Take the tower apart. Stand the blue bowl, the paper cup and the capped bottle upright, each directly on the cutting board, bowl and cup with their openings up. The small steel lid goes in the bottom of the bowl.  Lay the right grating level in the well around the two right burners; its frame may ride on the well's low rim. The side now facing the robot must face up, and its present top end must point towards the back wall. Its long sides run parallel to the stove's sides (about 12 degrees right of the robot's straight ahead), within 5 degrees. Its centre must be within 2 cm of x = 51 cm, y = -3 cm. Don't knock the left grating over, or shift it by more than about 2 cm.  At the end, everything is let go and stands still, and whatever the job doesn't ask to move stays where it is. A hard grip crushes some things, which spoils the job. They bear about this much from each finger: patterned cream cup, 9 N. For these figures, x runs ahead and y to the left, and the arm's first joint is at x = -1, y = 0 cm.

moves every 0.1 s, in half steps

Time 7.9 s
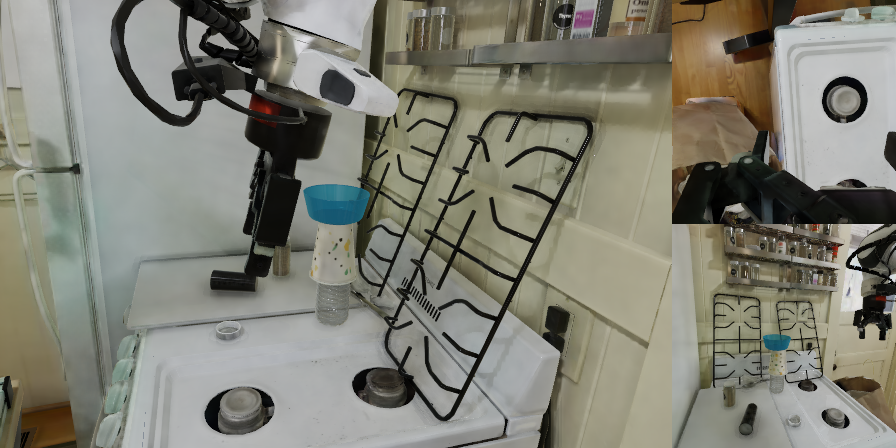C518 R480547359474597502479492597087e381458336

R513496524504492498460
R523492547508482494460
R538488573514474492460
R549484591516470490465
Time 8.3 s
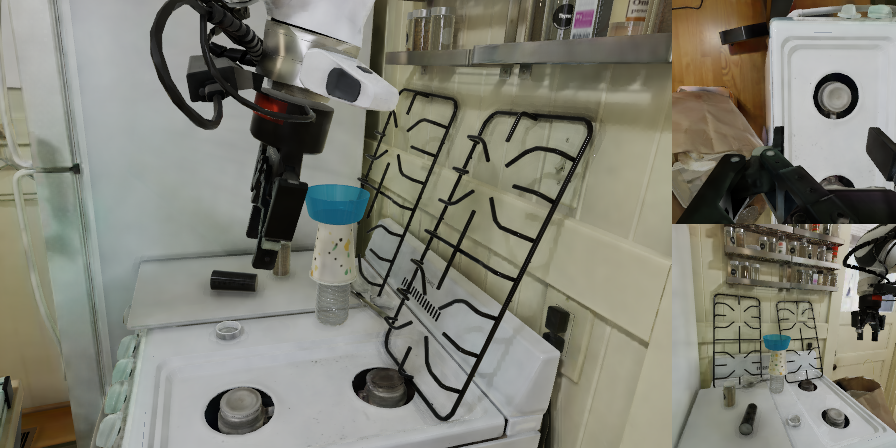C518 R481546365476597503471490595061e382458336

R555482594518468489474
R559482594518468489483
R559482594518468489492
R561482594518468489500
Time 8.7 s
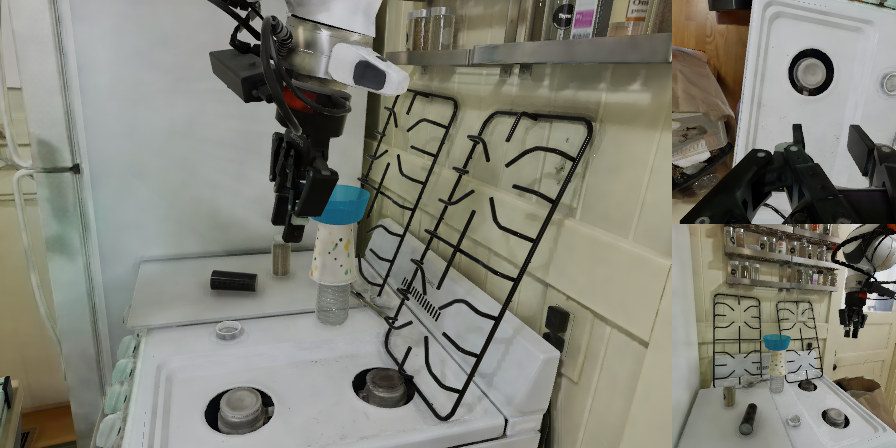C518 R487544378481598507456485588039e386458339

R559480596518466489500
R561480596518466489500
R561480596518466489500
R561482596518468489500
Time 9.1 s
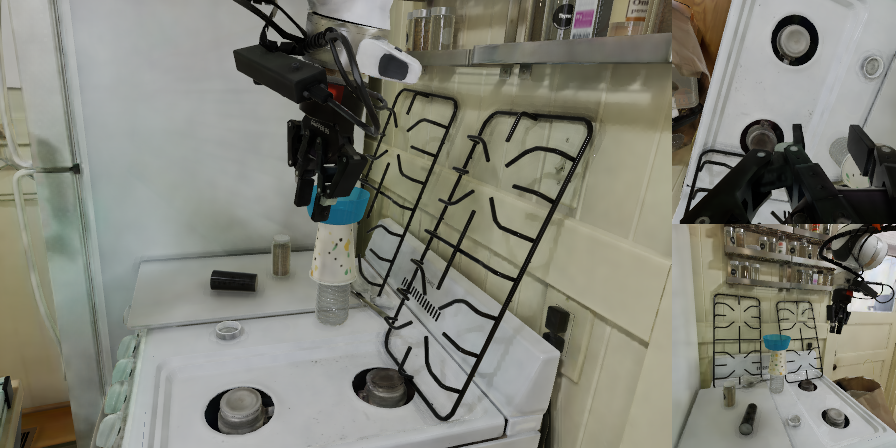C518 R494542391484598512441481578039e392458342

R561482596520466489500
R561482596520466489500
R561482598518466489500
R561482598518466489500
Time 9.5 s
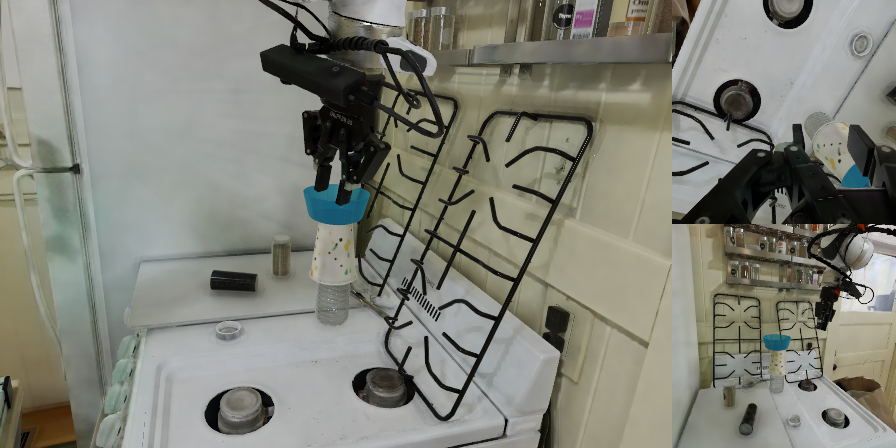C518 R500540404487597518428478566039e398460347

R561482600518468489500
R563482600518468489500
R561482594518468489500
R557484586516472490500
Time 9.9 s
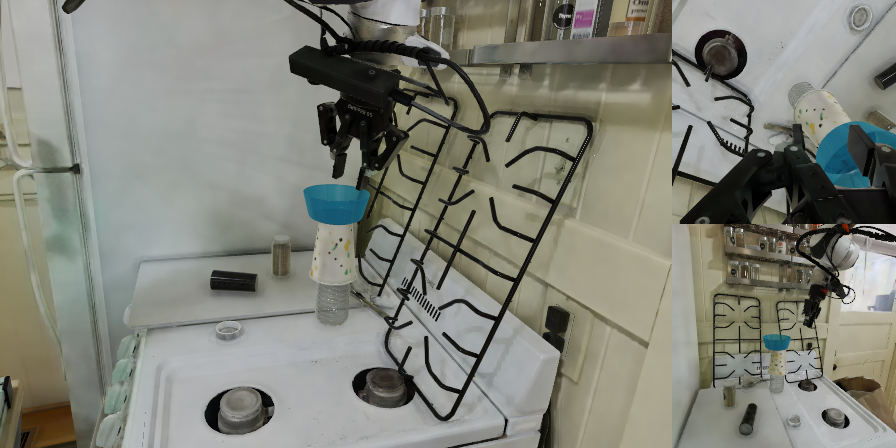C518 R506537417488597523418477552039e405462352

R550486575514476492500
R538488553512484494500
R533488545510486496500
R529488541510486496500
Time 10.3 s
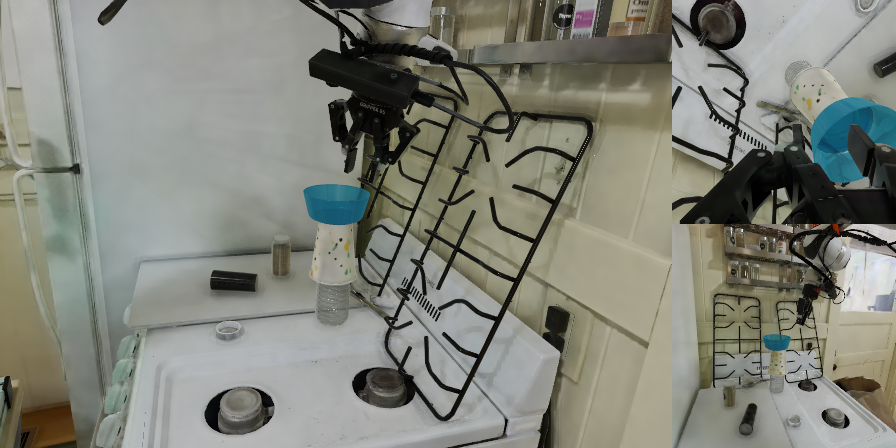C518 R511537423489596526413478544039e409464355

R527488539510486496500
R523490537508488496500
R521492533508490498500
R519492531508490498500
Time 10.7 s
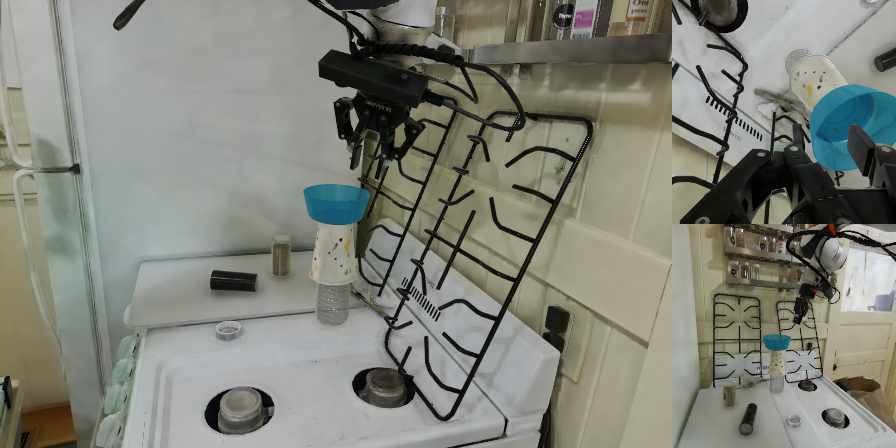C518 R513536427489595528411478540039e412465356

R519492531508490498500
R519492531506490498500
R517492528506492498500
R513492522506494500500
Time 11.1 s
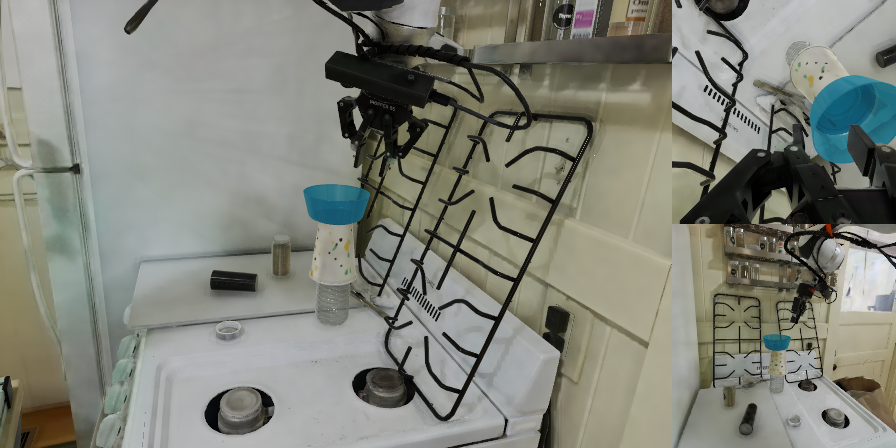C518 R514536430490595529409479536039e413466357

R510494516504496500500
R508494512
R506494512
R506494512
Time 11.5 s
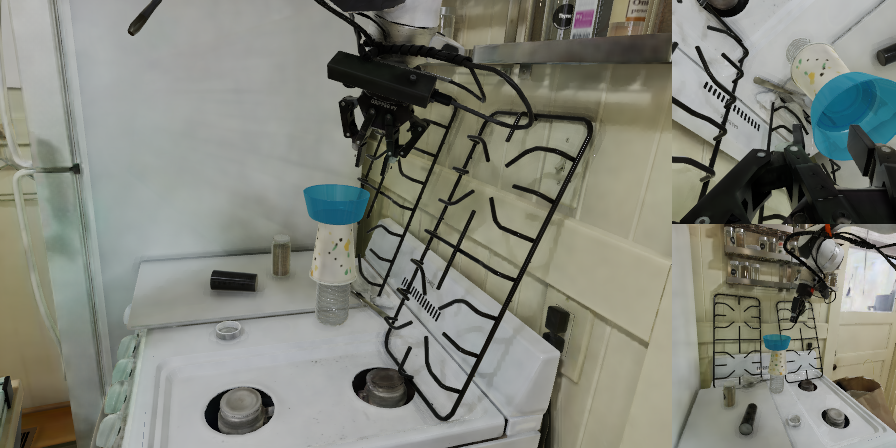C518 R515535430490595529409479536039e414466358

R504494510
R502496506
hold
hold
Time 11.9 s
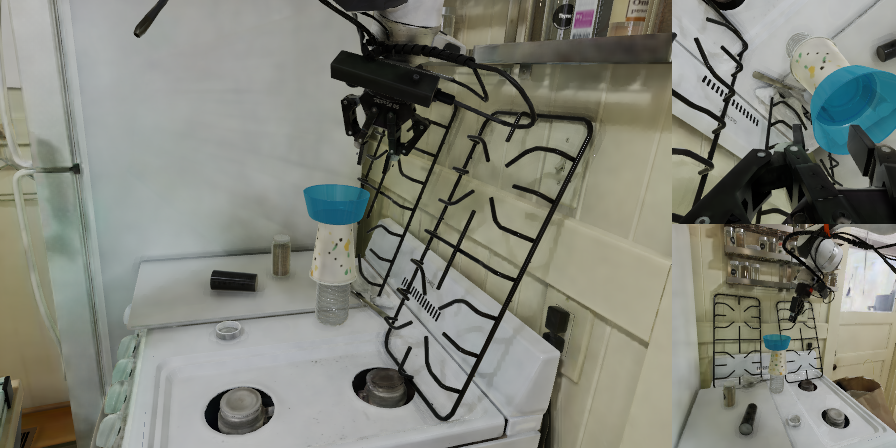C518 R516535432490595530409479535039e414467358

hold
hold
hold
hold
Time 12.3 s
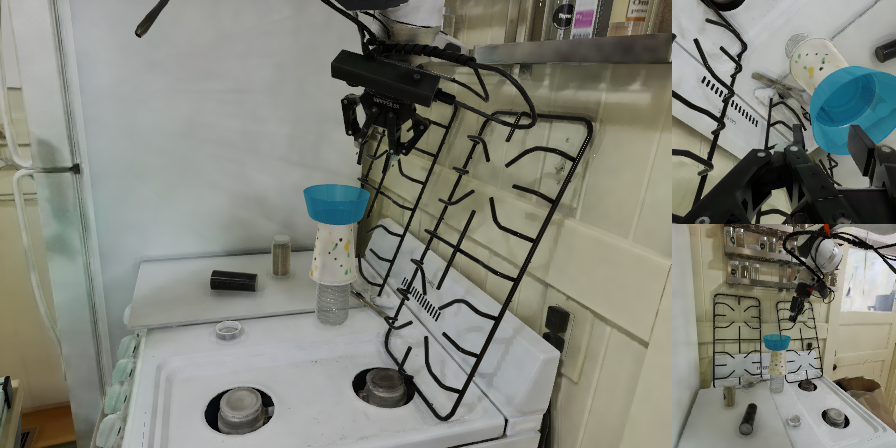C518 R516535432489595530409478535039e415467358

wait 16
R500518512
R501536524
R503562540
R507582552
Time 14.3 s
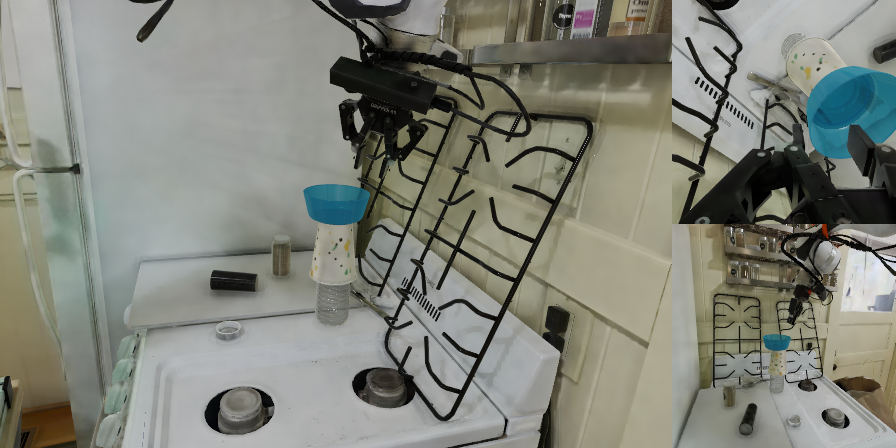C518 R514538434488595530409477534039e416468359

R511576548
R509578546
R507578542
R505570536
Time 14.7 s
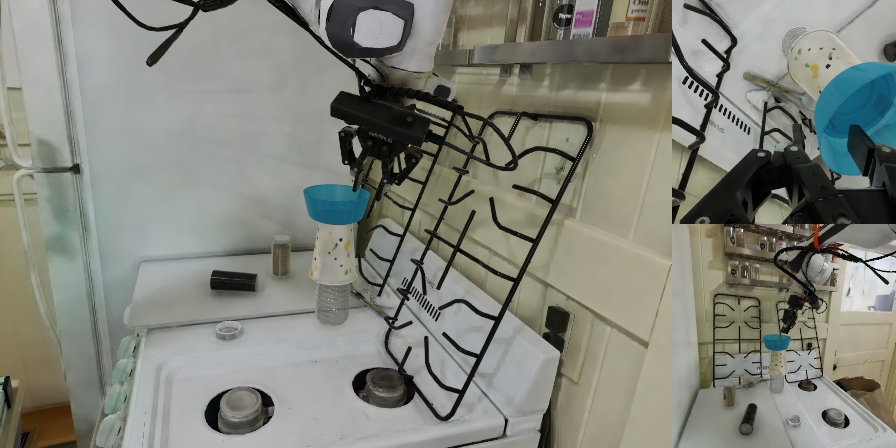C518 R515549440487595530409477533039e419470362

R503564530
R503546522
R504528514
R504516510
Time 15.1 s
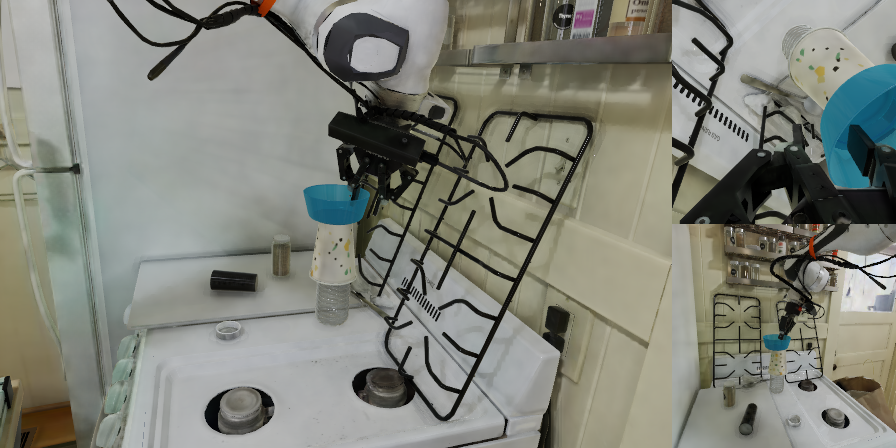C518 R514555442487595530409477534039e420471364

R506512510
R506510510502504496461
R506508508502502496461
R506506508502502496464
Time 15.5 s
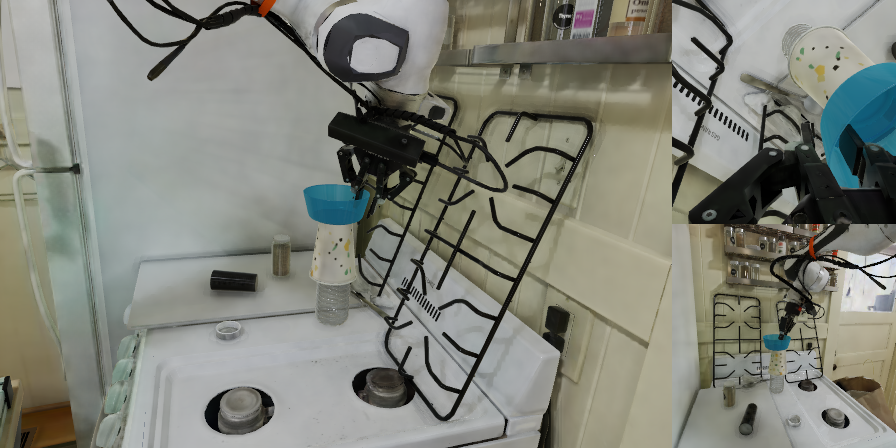C518 R514555442487594530409477534022e420471364

R506506506502502496473
R506504506502502496483
R506504504500502496492
R506490504
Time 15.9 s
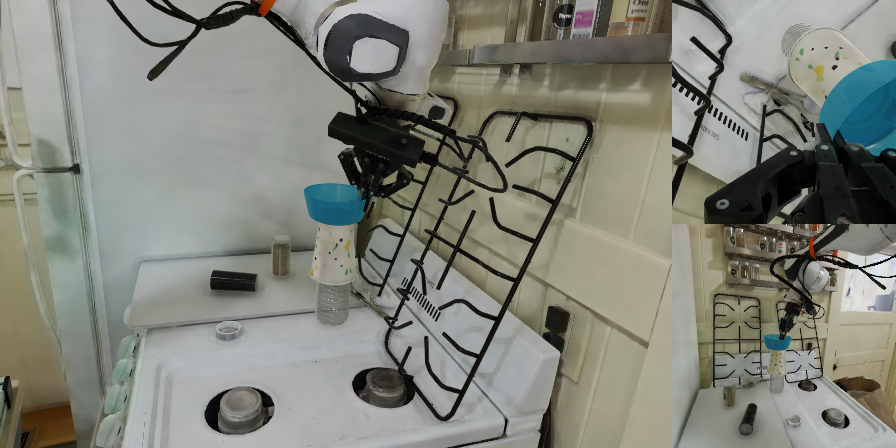C518 R514555442487594530409476534003e420471364

R506478504
R506458504
R504444502
R500452500
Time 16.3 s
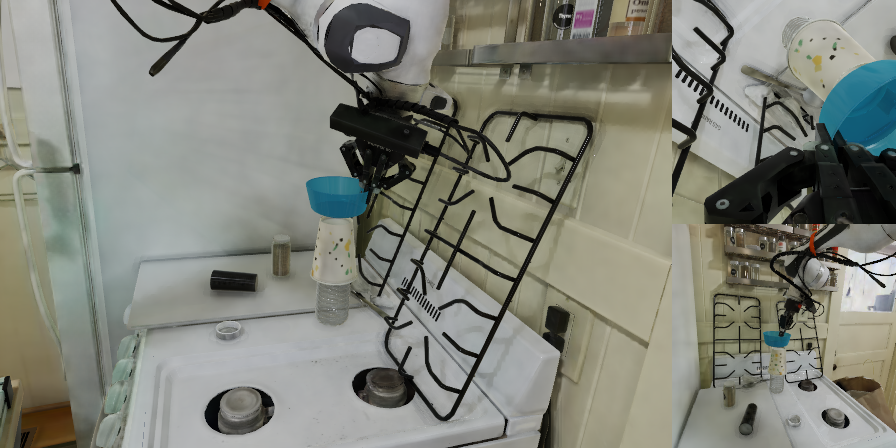C518 R515552443488594531408477533003e420471364

R500468496
R500484494
R502494494
R502498494
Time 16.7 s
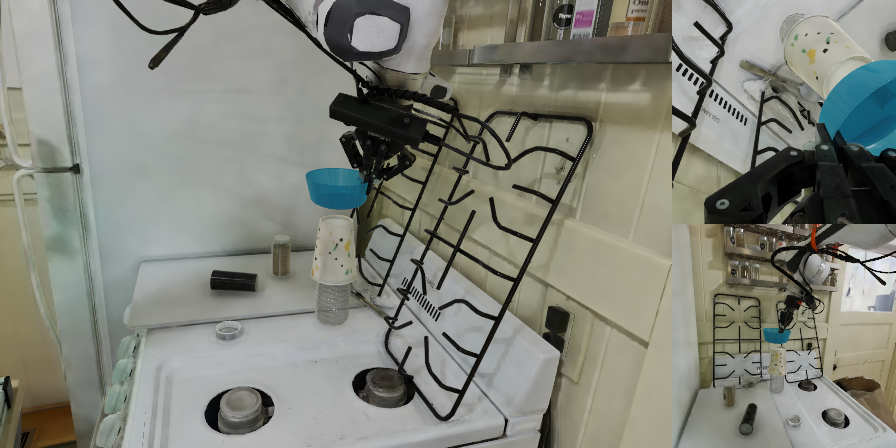C518 R515548443488594532408477533003e419470363

R502498494
R502498494
R502498496
hold
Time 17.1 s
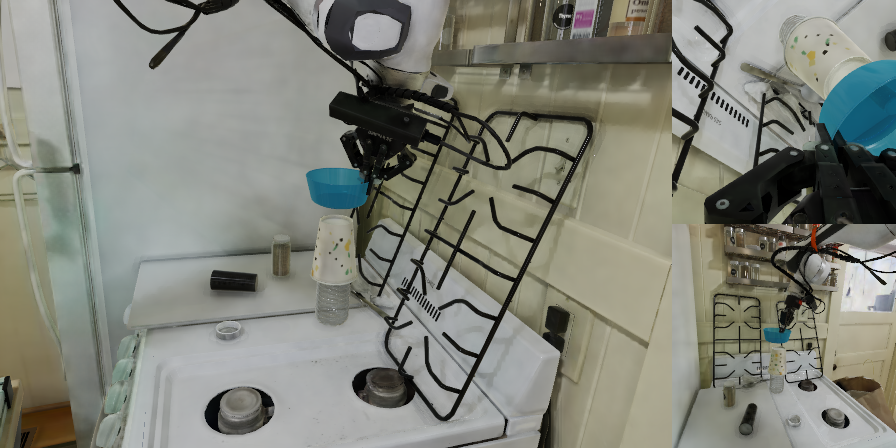C518 R515548443488594531409477534003e419470363

hold
hold
hold
hold
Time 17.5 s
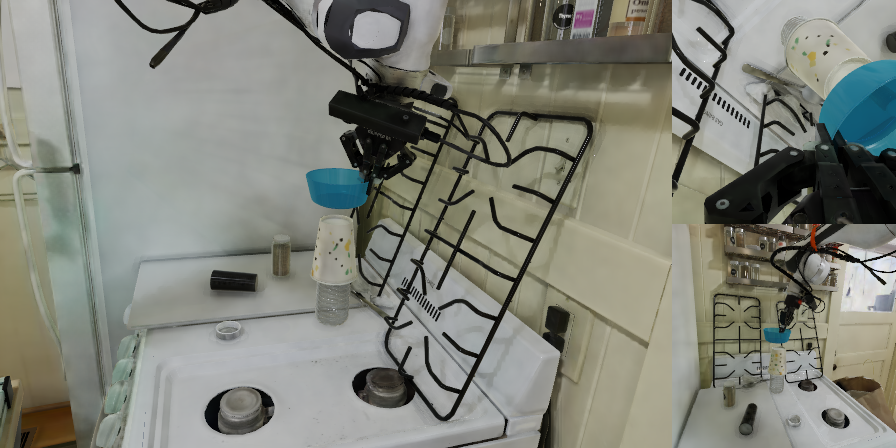C518 R515548443489595530409478535003e419470363

hold
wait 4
R476500515502504500497
R455500531502508500497
R431500546502512500497
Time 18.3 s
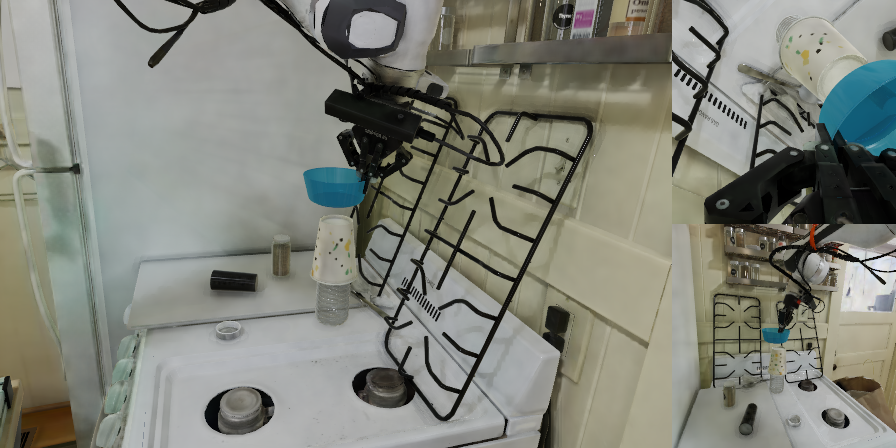C518 R512548445488595530410477536003e417470364

R416502554502514498497
R410502555502514496497
R433504534502510496497
R435508530502512496497
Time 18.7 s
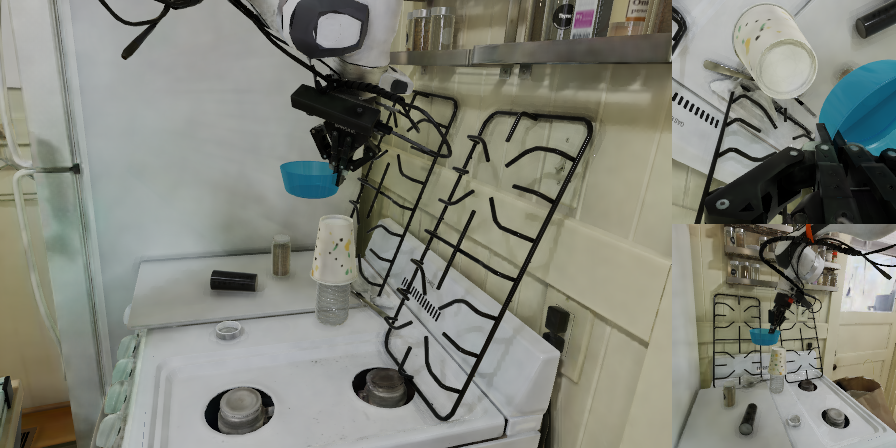C518 R501547454489595530412477541003e412467364

R435512530502514496497
R427518536502516496497
R439516530502512496497
R435522530502512496497
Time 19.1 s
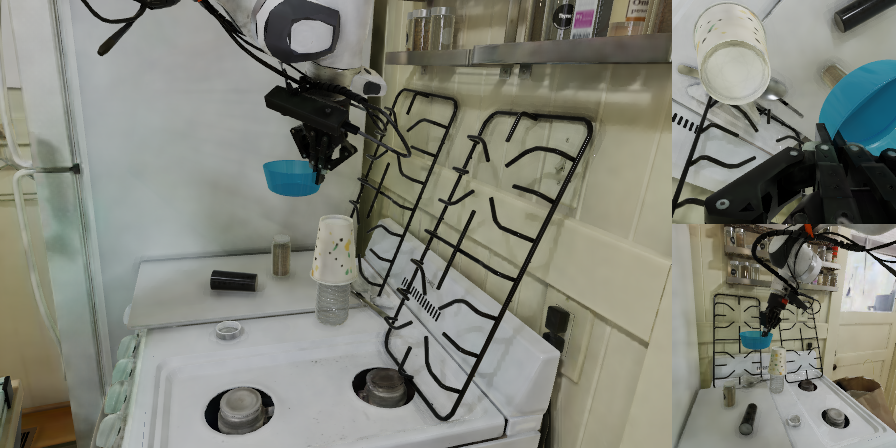C518 R492549460491595531414477546003e407465363

R435528532502512496497
R429534536502514496497
R443530526502510496497
R443536526502510496497
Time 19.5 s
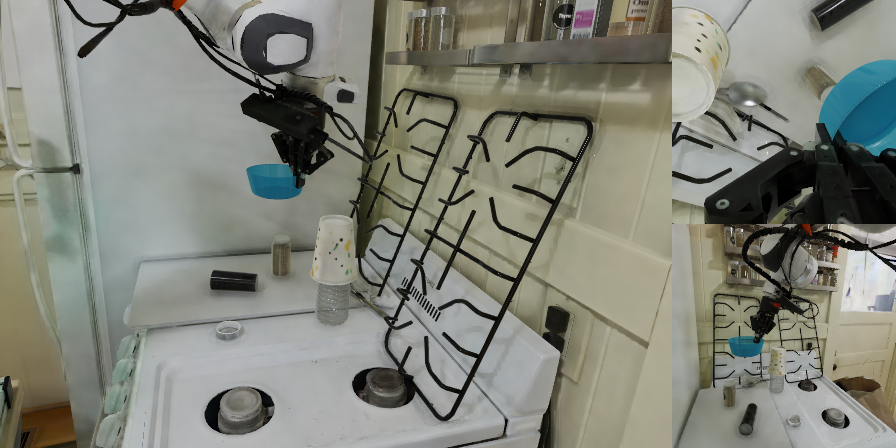C518 R482553467492595531417477550003e404464364

R445544526504512496497
R441552530504514496497
R451542521502510496497
R451548521502510496497
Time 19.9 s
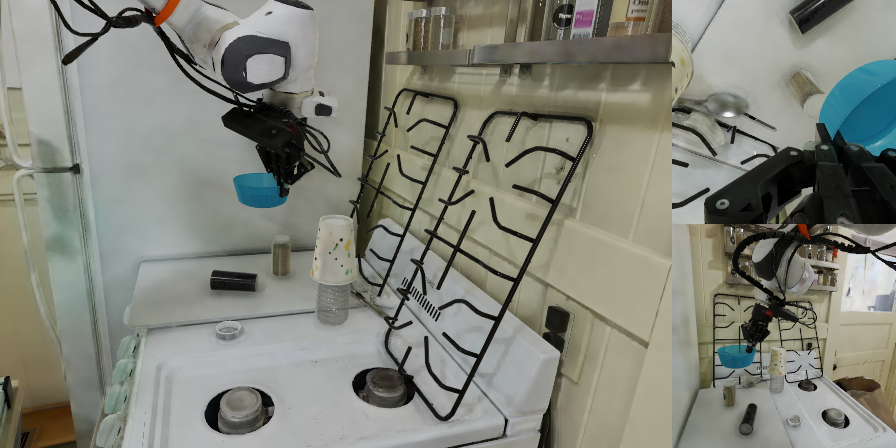C518 R475559471493595531419477553003e403464365

R455554521502510496497
R451566525504512496497
R463556519502510496497
R463564523502508498497
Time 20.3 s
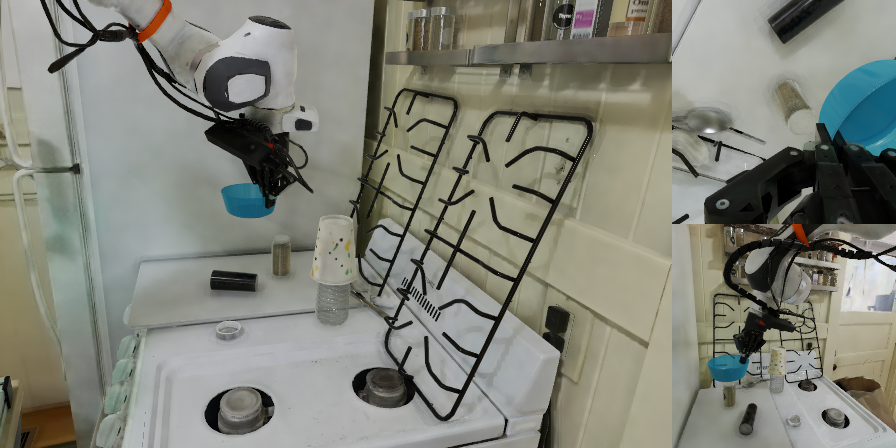C518 R467567475495595531421477557003e401465366

R463568527502510498497
R461578531502510498497
R469566525502508498497
R469570525502508496497
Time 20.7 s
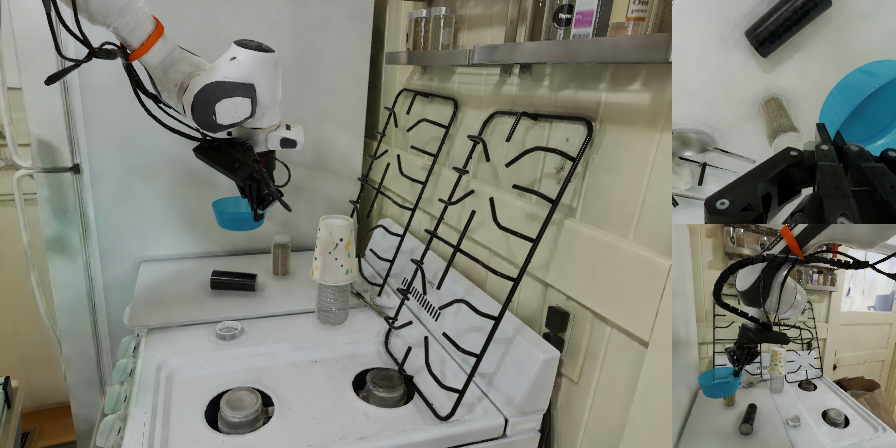C518 R461576479496595531423477560003e402466370

R469572527504508496497
R463580529504510496497
R471564523502508498497
R477570519502506498497
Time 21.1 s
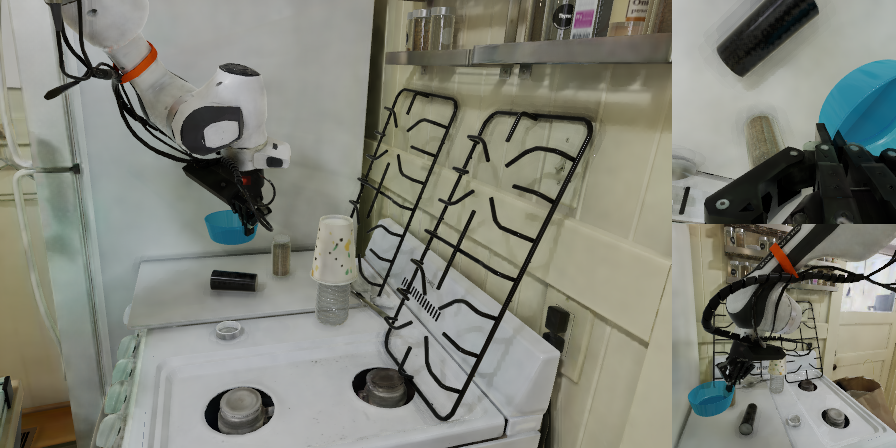C518 R455585483497595531425477562003e403468374

R486570514502506498497
R490572510504506498497
R492568508504506498497
R494560506504504498497
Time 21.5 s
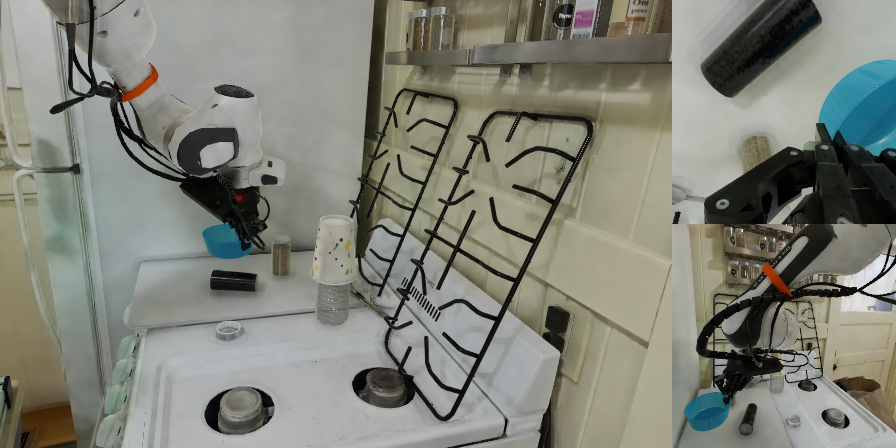C518 R453594484498595531426477563003e405471379

R496550506
R498540504
R500534504
R500530502
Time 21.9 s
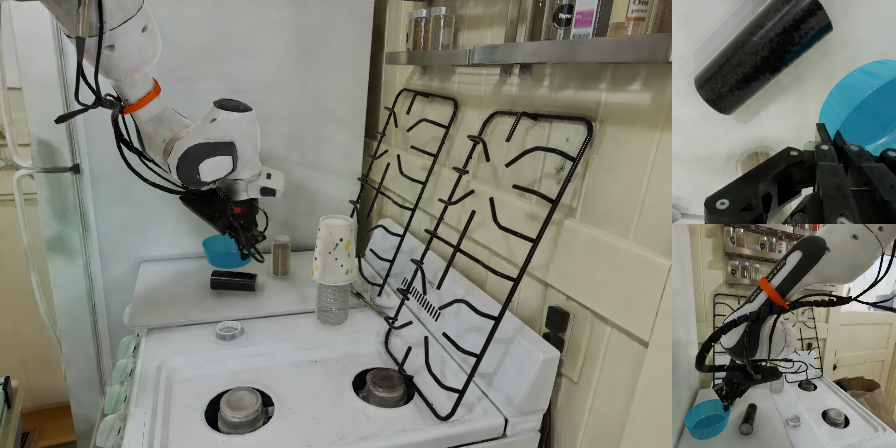C518 R453600485498595531426478563003e407473381

R500528502
R500526502
R500526502
R500522502
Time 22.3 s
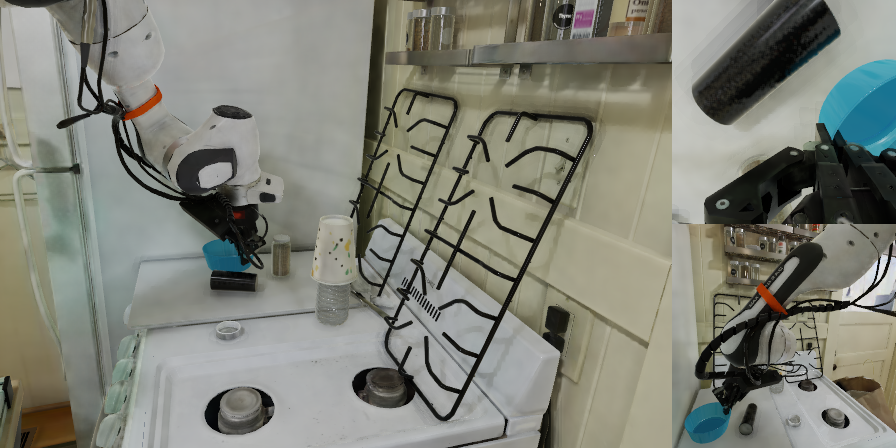C518 R453603485498595531426478564003e408474383

R500518502
R500512502
R500508502
R500510502
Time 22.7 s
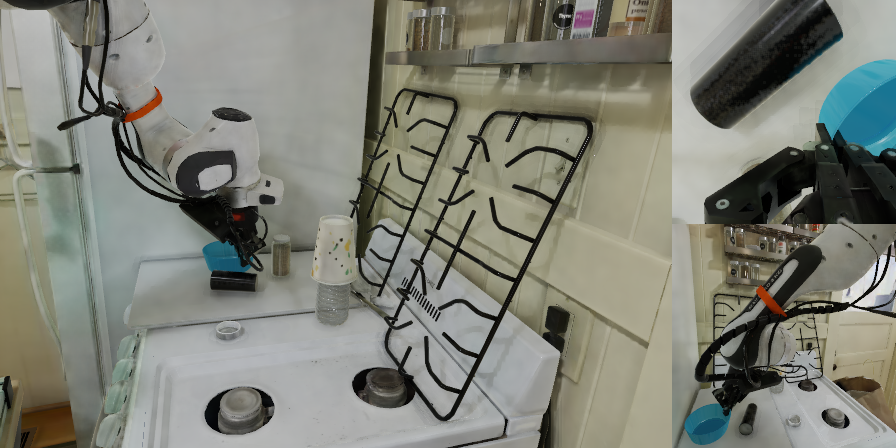C518 R453603485499595531426478564003e408475383

R500510502
R500510500
R500508496
R500508496
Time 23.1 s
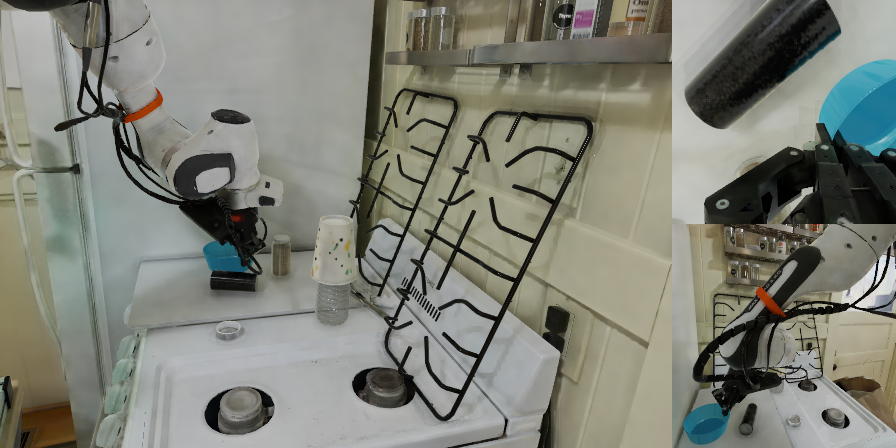C518 R453604486499594533426477564003e408475383

R500508496
R500508496
R500508496
R500506498498500500536
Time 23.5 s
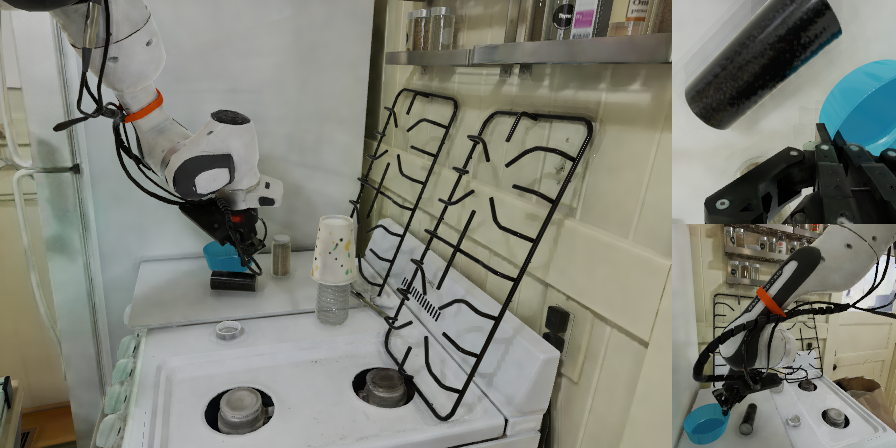C518 R453604486499594534426476564005e409475383

R498506500498500500536
R498504500498500500533
R500494504500500500524
R502460496500500498516
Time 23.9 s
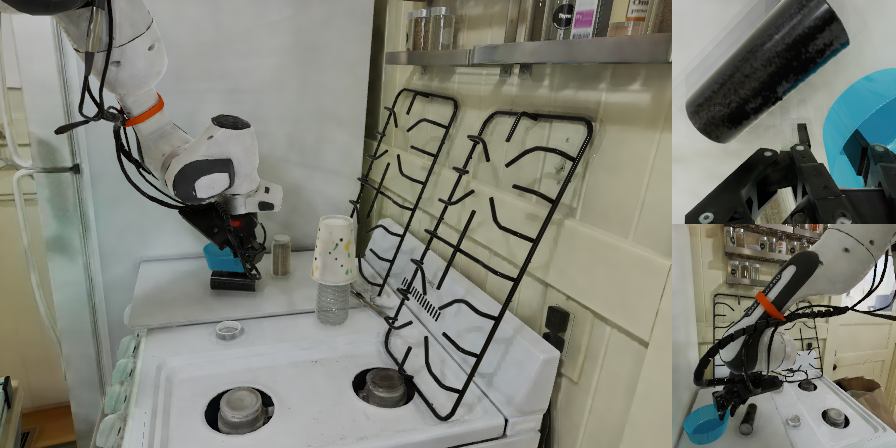C518 R453606485498595533427477564032e409476384

R502428486500500498507
R505384468504498496534
R507346448506498496534
R498370446504498498534
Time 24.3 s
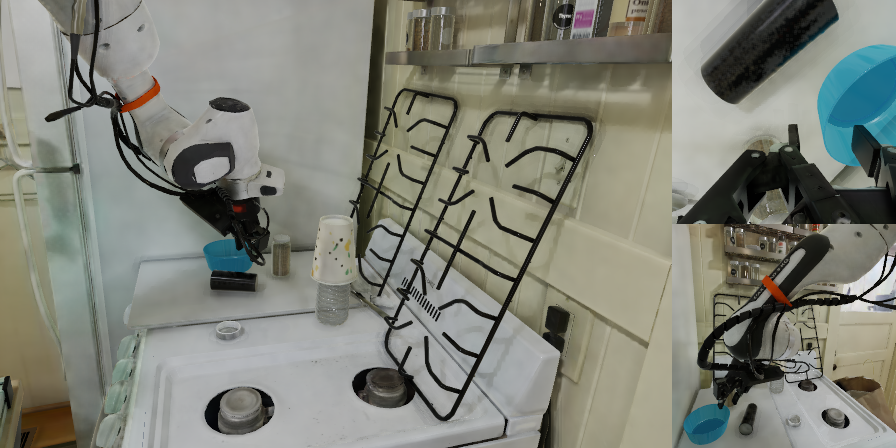C518 R455598485501594535426477563045e407472380

R500378438516494494528
R502390436528490487519
R512396434537486481511
R518402435539486479500
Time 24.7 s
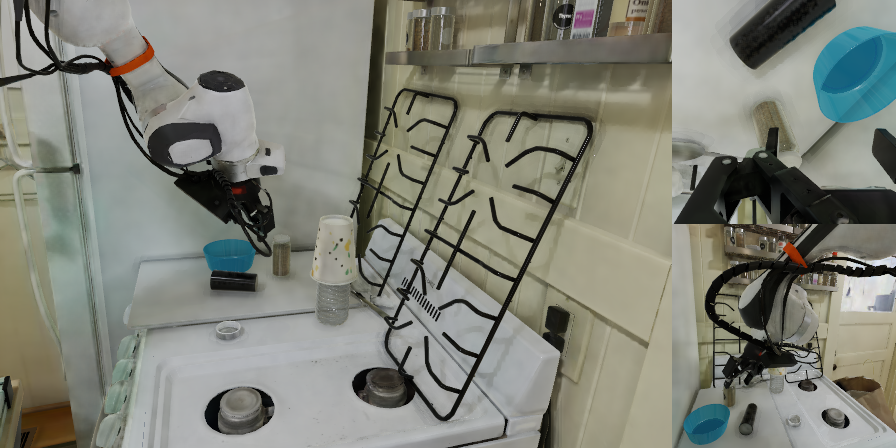C518 R458581477504587550422472556073e400465368

R513420448529488481500
R513416454529488479500
R503430470524490483500
R507418470531488481500
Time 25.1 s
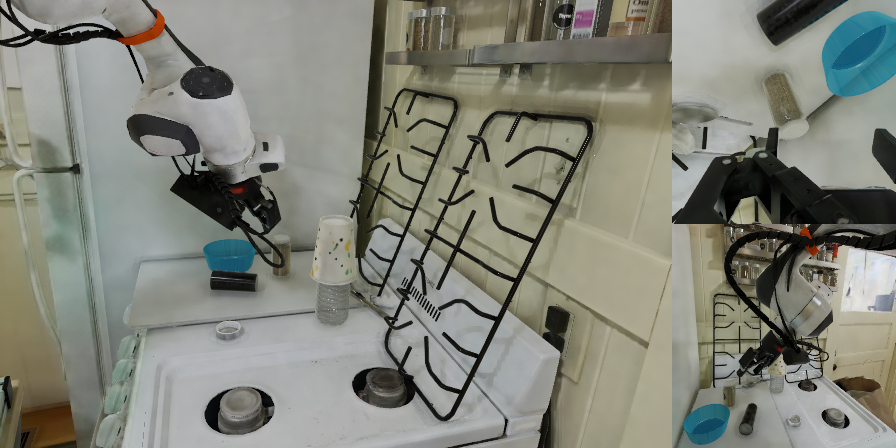C518 R462574470509578562417471549073e395461361

R513406468537486479500
R519392463545484477500
R523382461551482477500
R527376459555480474500
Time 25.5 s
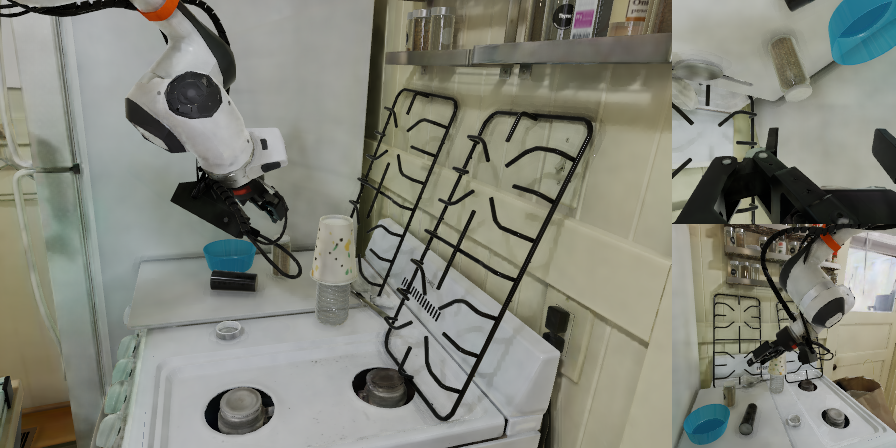C518 R467565464513564575412473539073e390460355

R531384461557480474500
R533392461557480472500
R539410465557480472500
R545424469557482472500
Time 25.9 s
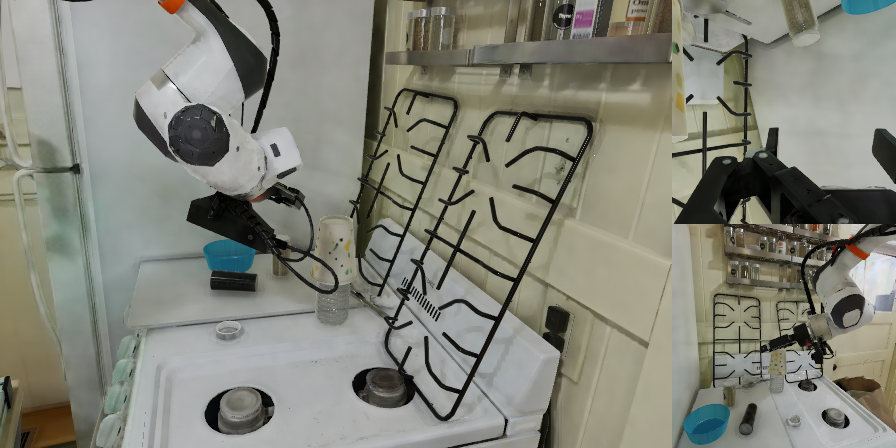C518 R474555457513541590406476525073e389459349

R555442472557482472500
R565460476555482474500
R578482482555482474500
R586496486553484474500
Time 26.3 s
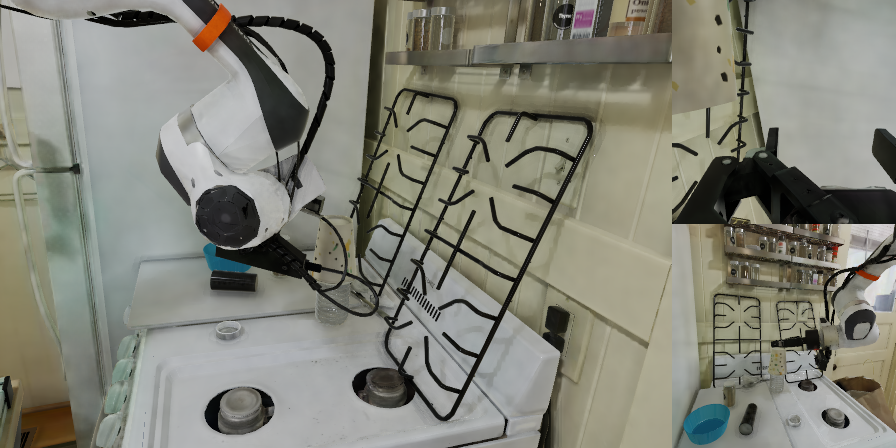C518 R482553451510515598402484512073e399460350

R572498498541486481500
R570498504536488483500
R562492510534486483500
R556484508532486483500
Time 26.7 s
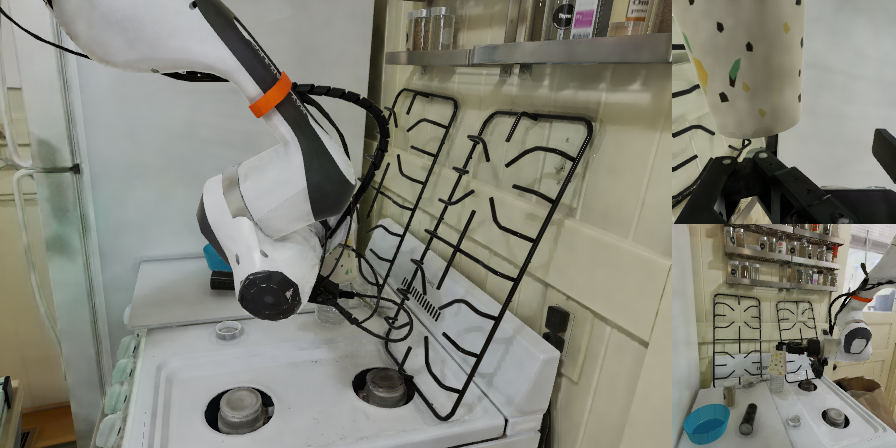C518 R491557449508500600401490508073e414466354

R552484505530486485500
R542486503526486487500
R532484503522486489500
R524482503518486489500
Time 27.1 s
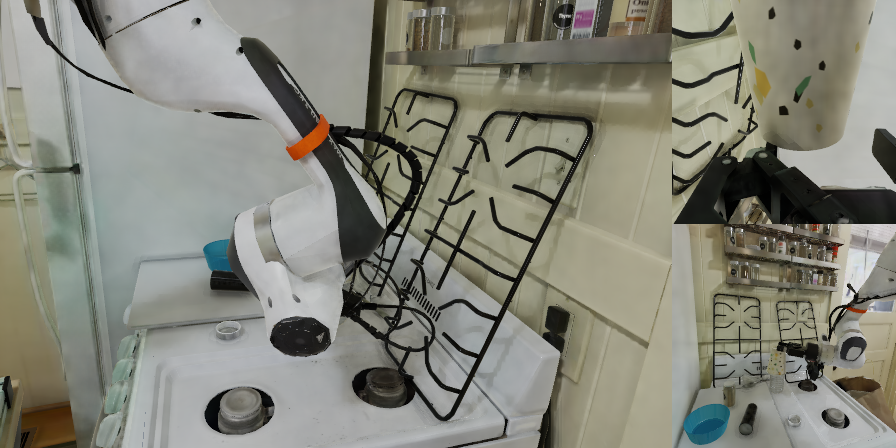C518 R498559448506488599400494505073e425472357

R518480503516486492500
R514480502514486492500
R512480502514484492500
R510482500512484492500
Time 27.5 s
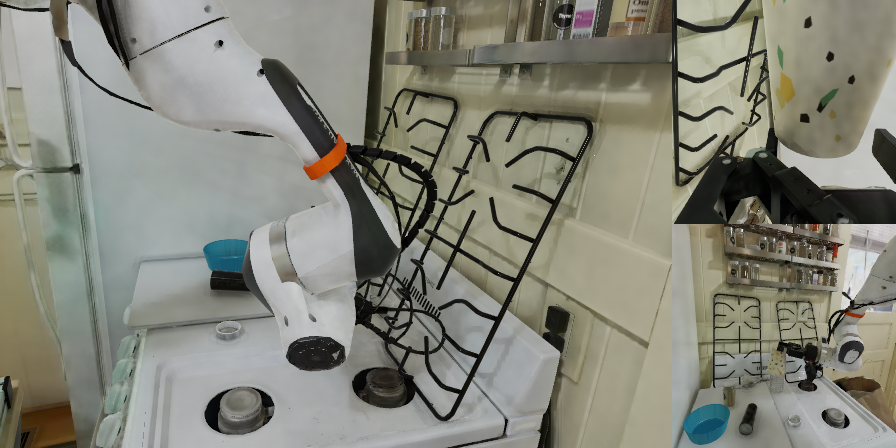C518 R502559447505482598400497504073e430476358

R506480502510486494500
R500478502508486494500
R494474502506486494500
R490472502506486496500
